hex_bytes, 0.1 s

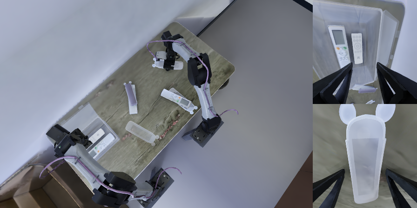R 84 972 556, -7 100 0, 15 1 99, 88. L -382 843 42, -22 96 14, -67 -26 69, 53. Camera 990, 0 96 27, 100 0 0

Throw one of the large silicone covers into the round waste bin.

8008037F78008008000618008008008008008006BD
